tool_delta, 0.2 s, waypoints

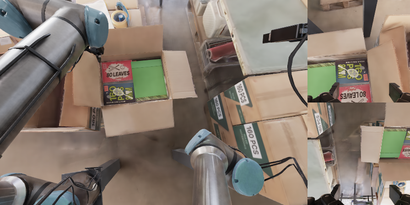R 361 319 271, -9 88 47, -99 -2 -15, 87. L -219 561 316, 6 98 -21, -100 6 -3, 88. Camera 1156, 8 96 26, 100 -8 0

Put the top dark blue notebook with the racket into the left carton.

L468467602501526498500
